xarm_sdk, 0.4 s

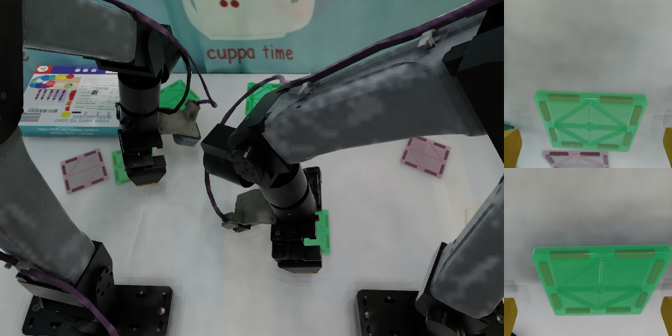R 126 -65 24, -1 -29 -96, 100 -5 1, 92. L 263 223 29, -3 27 -96, -94 -34 -6, 93. Camera -91 3 548, 53 3 -85, 3 -100 -2
right.set_servo_cartesian([126.3, -65.4, 24.2, 179.5, 16.6, 86.9])
right.set_gripper_position(845)
left.set_servo_cartesian([263.5, 222.9, 29.3, -176.3, 15.1, -69.0])
left.set_gripper_position(846)

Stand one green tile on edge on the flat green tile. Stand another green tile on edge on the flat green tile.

right.set_servo_cartesian([132.4, -61.0, 30.8, 178.0, 15.9, 86.8])
right.set_gripper_position(850)
left.set_servo_cartesian([264.9, 228.5, 30.9, -176.9, 18.1, -69.2])
left.set_gripper_position(850)
